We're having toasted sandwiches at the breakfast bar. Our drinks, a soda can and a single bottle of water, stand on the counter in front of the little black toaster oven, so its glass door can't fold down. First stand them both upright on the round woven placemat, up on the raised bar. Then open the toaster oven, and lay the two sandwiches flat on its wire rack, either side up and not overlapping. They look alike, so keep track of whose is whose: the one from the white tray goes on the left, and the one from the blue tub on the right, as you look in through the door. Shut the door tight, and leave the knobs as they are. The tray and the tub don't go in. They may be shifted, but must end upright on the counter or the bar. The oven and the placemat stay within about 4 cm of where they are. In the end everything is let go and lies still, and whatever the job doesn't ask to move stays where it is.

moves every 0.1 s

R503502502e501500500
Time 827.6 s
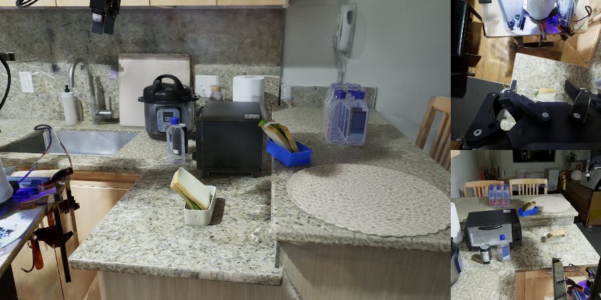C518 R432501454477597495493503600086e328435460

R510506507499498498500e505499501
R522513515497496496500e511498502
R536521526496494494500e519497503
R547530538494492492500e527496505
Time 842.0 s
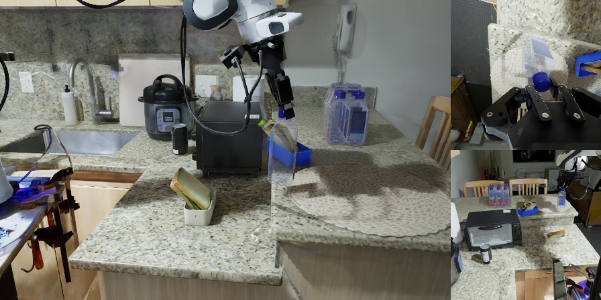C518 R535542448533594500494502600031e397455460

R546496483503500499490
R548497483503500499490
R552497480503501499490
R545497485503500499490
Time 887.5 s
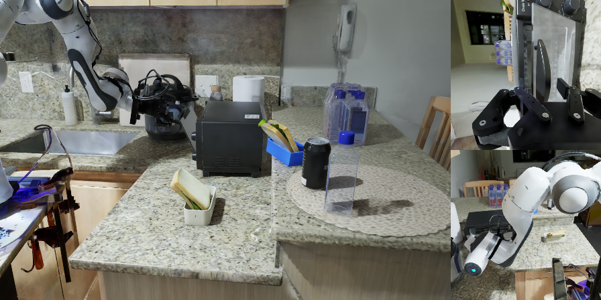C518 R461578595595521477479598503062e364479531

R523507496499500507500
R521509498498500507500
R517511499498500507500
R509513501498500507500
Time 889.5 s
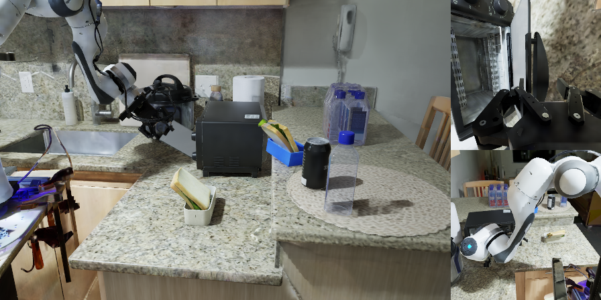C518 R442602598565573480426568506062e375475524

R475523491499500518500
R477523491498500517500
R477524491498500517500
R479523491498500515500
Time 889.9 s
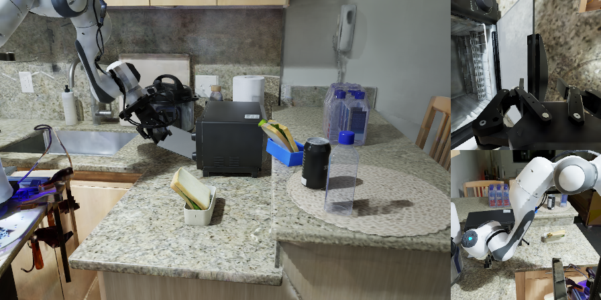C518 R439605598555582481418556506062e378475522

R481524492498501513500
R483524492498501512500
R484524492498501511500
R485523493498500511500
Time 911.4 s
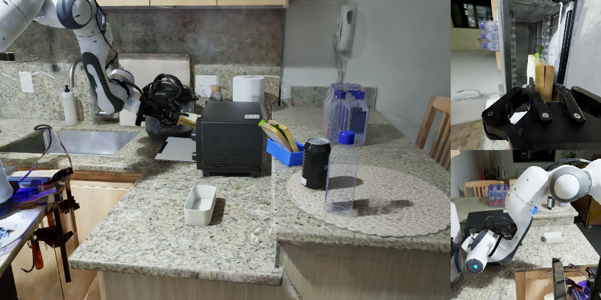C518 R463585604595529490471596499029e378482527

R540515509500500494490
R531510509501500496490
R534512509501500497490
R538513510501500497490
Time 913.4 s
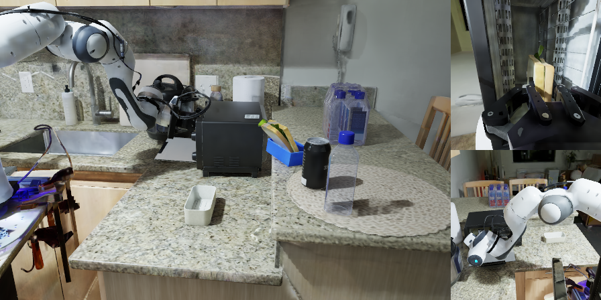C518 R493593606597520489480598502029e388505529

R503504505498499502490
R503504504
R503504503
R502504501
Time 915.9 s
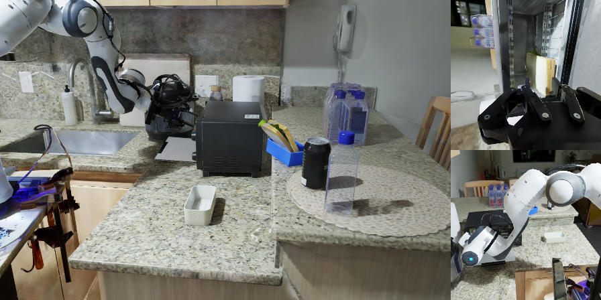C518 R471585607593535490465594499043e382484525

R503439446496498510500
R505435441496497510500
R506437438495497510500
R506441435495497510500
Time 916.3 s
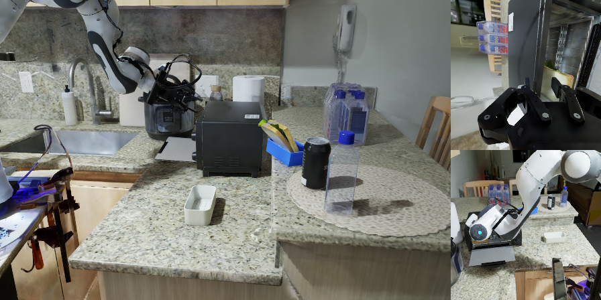C518 R477567595589544490456590496043e383467513

R506454438495497509500
R507465442496497509500
R507473446496497508500
R510482448496497508500
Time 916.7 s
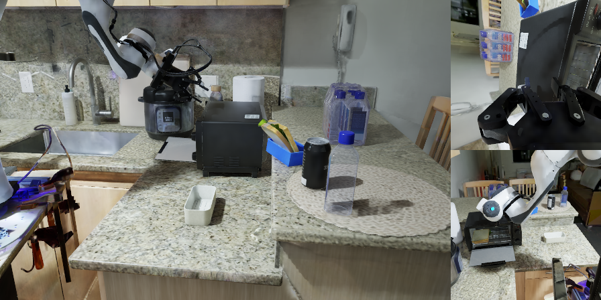C518 R482556581586551491448585492043e381455500

R513486449495497508500
R516489449495498508500
R518494450496498508500
R519497451496498507500
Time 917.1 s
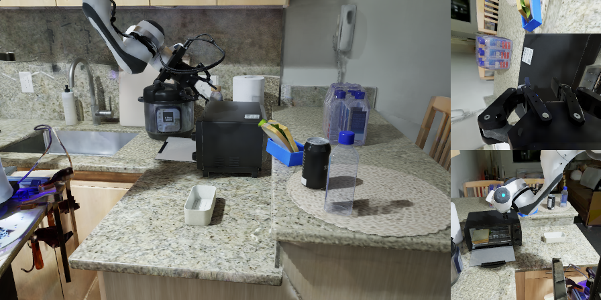C518 R490553568581557491442580488043e381451493

R520500452496498507500
R511501464497498506500
R511502466497498506500
R512502465497498506500
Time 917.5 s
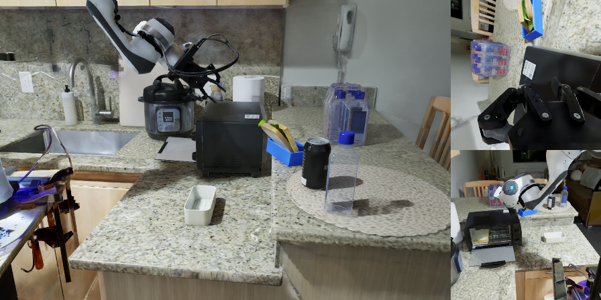C518 R497554558578562491437576485043e383450489

R517502460496498507500
R512501467497499505500
R514501467497499505500
R517501467497498506500
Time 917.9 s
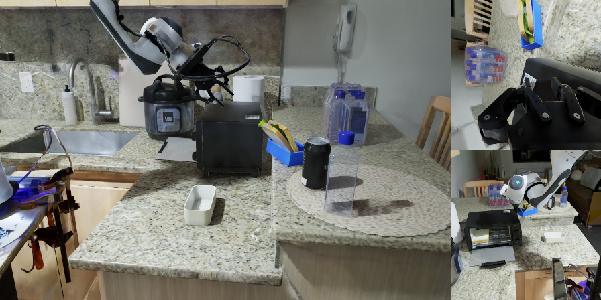C518 R503554548574566490433572482043e385450485

R521502464497498507500
R516501471498498505500
R519503470498498505500
R520506470497498506500
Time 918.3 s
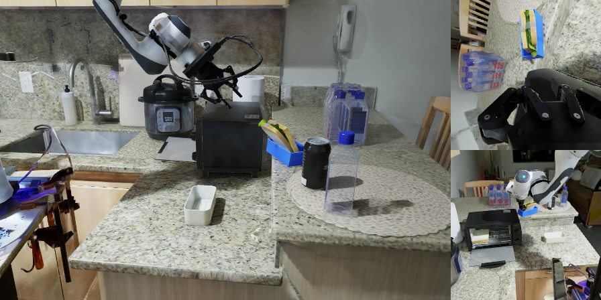C518 R509554539571570490430568479043e387450482

R524508466497498507500
R519508475498499505500
R521509474498498505500
R522510473497498506500
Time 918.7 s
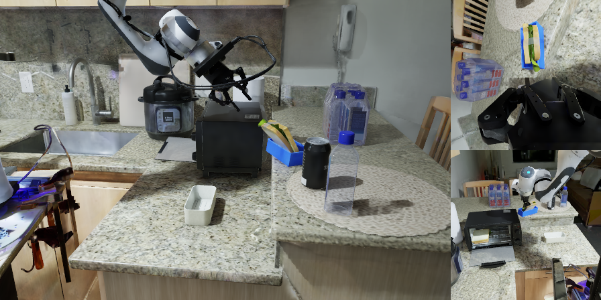C518 R516554529567573489426564477043e390452479

R524510471497498507500
R520509477498498506500
R518509480499498505500
R515509484499498505500
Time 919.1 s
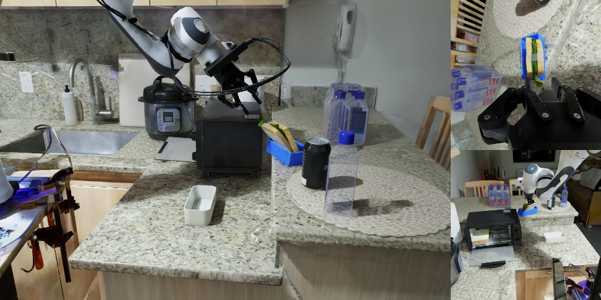C518 R522555521563577488424559474043e394453476

R512508486499498504500
R511508488499499504500e508507498
R509508490499499503500
R507507492499499503500
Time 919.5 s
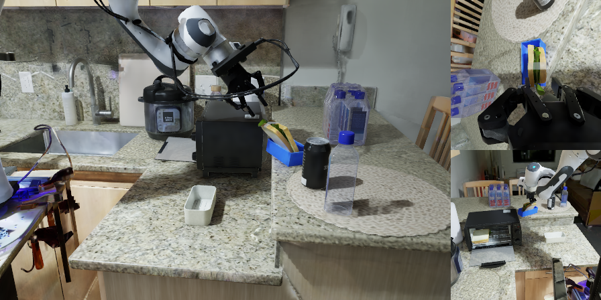C518 R526555517561578488422557473043e396455475

R506507493
R505507492
R505507491499500503500
R505507490499500503500
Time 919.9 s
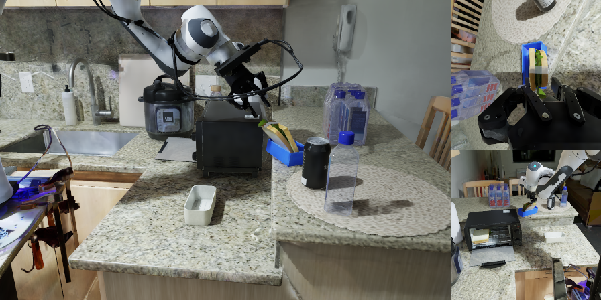C518 R528556515560579488422555472043e397456474

R504507493
R501507495
R499507498
R498507499
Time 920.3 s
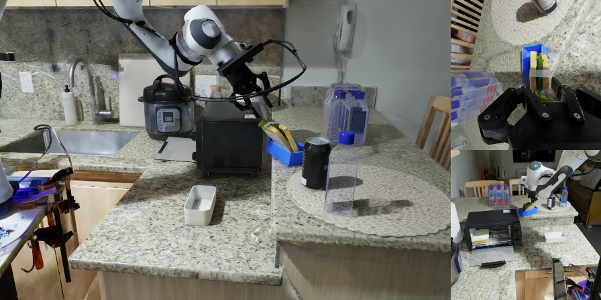C518 R529556514560579488421555472043e398456474

R497506499
R497506499
R497505499
R498504498
R499502498
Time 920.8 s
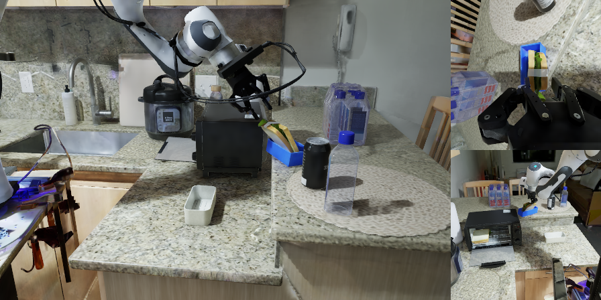C518 R529557514559580488421554472043e398457474

hold
hold
hold
hold
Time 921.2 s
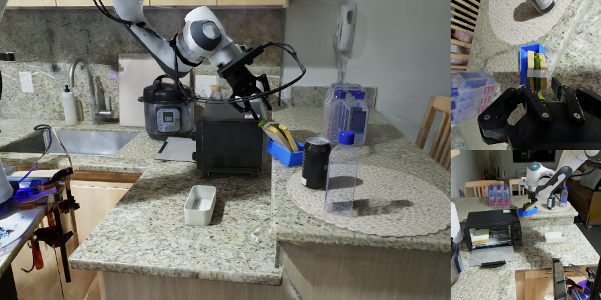C518 R528557514558580488420554472043e398457474

R505507499500500500526
R510514499500500500526
R514520498500501500522
R517523498500500500514
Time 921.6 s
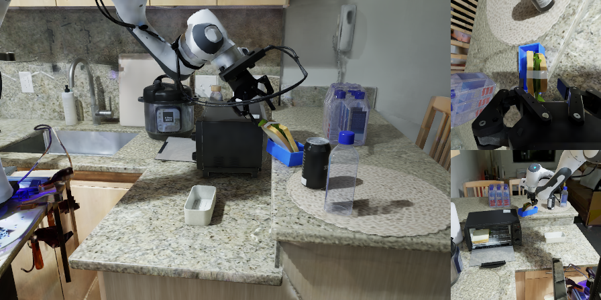C518 R530561513557581488420553473066e400459474

R518521497500500499505
R516516498
R515512498
R513508499
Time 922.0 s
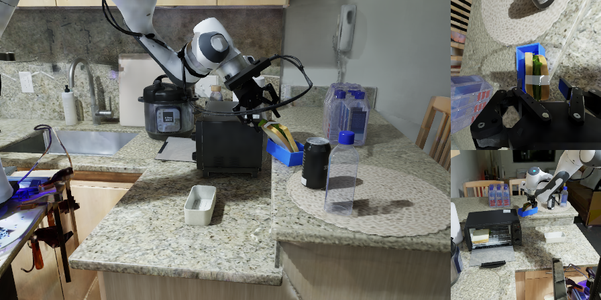C518 R533566512556582487419552474068e404463474

R512507500
R511507500
R511507500
R511507500499499497500
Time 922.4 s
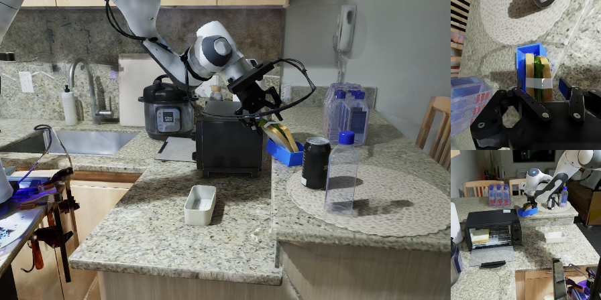C518 R535569512556582487419552474068e406465474

R509505500499498497500
R507503501499498497500
R506501501499498497500
R505499502499498497500
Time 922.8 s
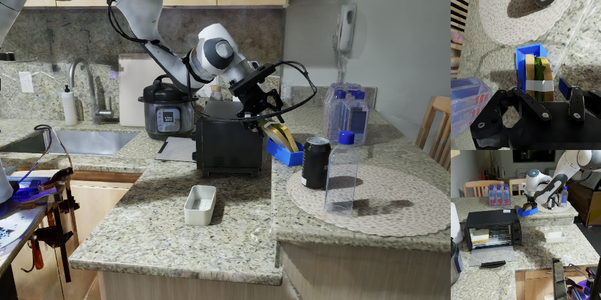C518 R536570512556582487418552474068e407467474

R504498501499498497500
R504498501499498497500
R503499501
R502500501
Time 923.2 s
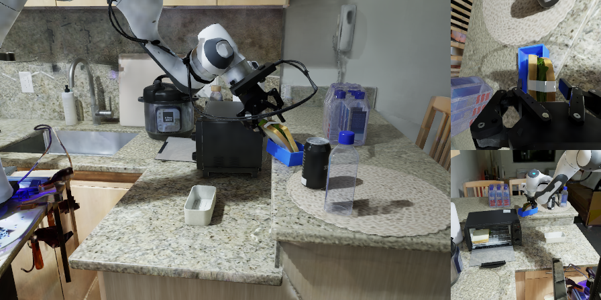C518 R537569512558581487420553472068e407467475

hold
hold
hold
hold
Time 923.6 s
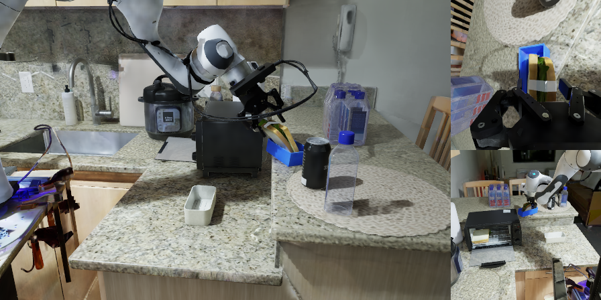C518 R537570512559580487420554472068e407467475

hold
hold
R500500500500500500460
R500500500500500500460
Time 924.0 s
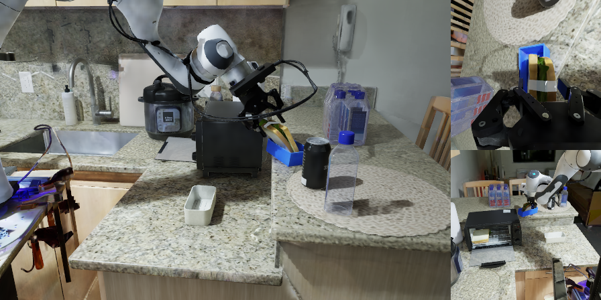C518 R537570512559580487420554472060e407467475

R500500500500500500460
R500500500500500500460
R500500500500500500460
R500500500500500500460
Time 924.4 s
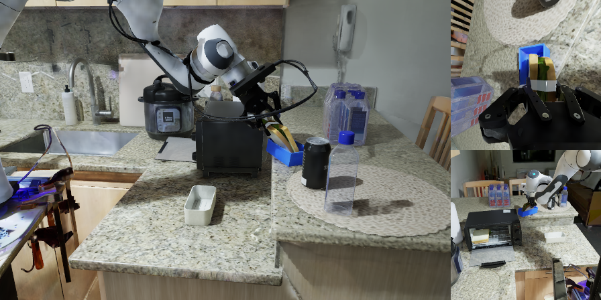C518 R537569512559580487420554472040e407467475

R499500500500500500460
R499500500500500500460
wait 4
R499487500
R499474500
R499452500
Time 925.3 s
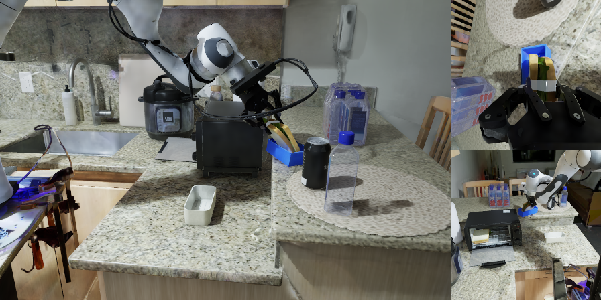C518 R538567512560579488421555473040e406466475

R497435499
R492428499
R486429499
R473446504499501502490
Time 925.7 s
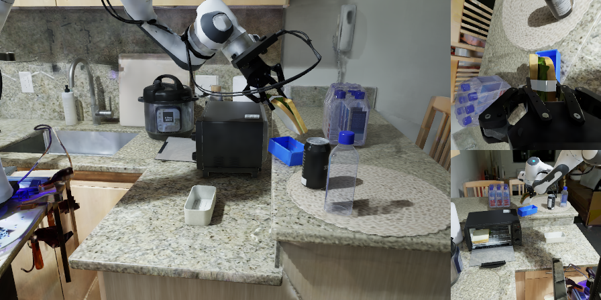C518 R540547514562578488423558474040e401460473

R461464508499501502490
R449485512499501501490
R442497514500503501490
R441501513500503499490
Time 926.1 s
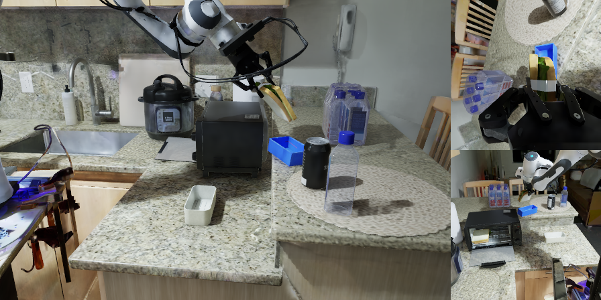C518 R530542520563577488423559475040e394453474

R441500512500504498490
R442498510500504496490
R443497510500503496490
R456495504500502497490
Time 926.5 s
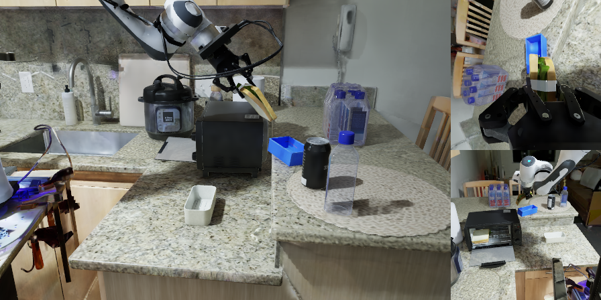C518 R516543527565575486425562477040e386448476

R456495504500502497490
R456495505500503496490
R451497508500503496490
R459496505499503497490
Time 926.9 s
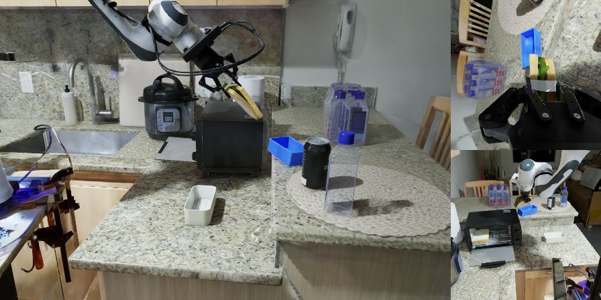C518 R506544532568573487427565480040e380445477

R458496504498503497490
R457494504498504496490
R452495506498504495490
R461494502498504496490
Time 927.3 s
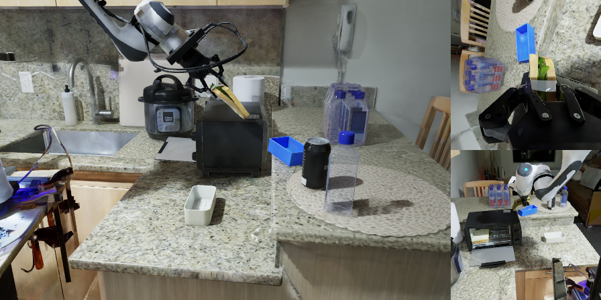C518 R495545537570570486428567482040e375442478

R459494503498504496490
R458494504498504495490
R453495506498504495490
R462494503498503496490
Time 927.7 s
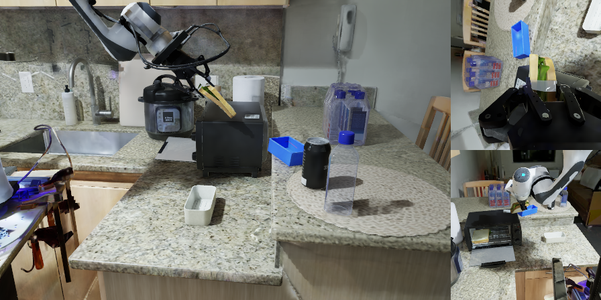C518 R485546542571568485430570484039e370441479

R461493503498503495490
R460493503498504495490
R455494506498504494490
R464494502497503495490
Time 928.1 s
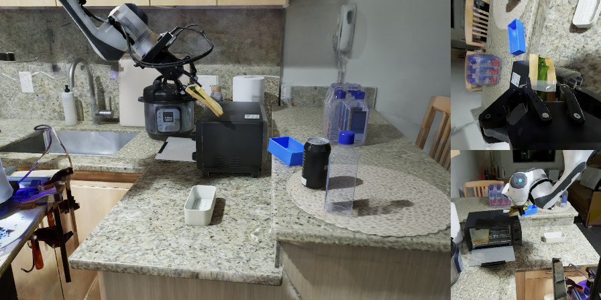C518 R474546547573566484432572487039e365439480

R463493503497503494490
R462493503498504494490
R457494506498504494490
R466493502498503495490
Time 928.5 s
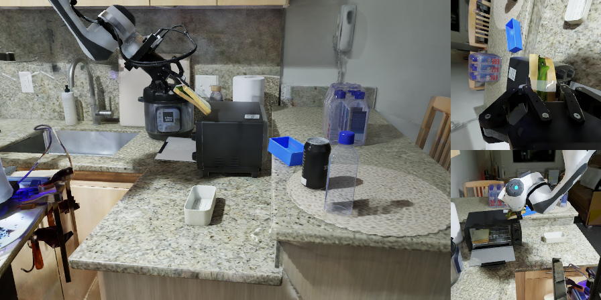C518 R464547552575563482435575488039e362439481

R464494503498503495490
R463495504498504494490
R458497506498504494490
R466497503497503495490
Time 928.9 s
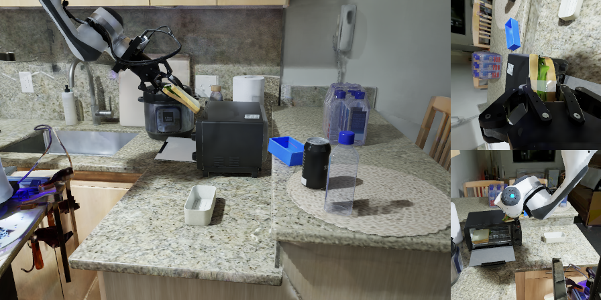C518 R454547557578560482438578490039e359439483

R468503505498504495490
R470510507498505494490
R469517512498506493490
R473527518498505493490
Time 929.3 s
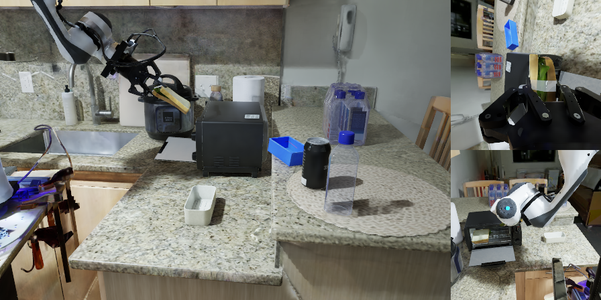C518 R444550561581555479442581493039e359440486

R480533522498505493490
R488537525499505493490
R496527518498505495490
R501530518498504495490
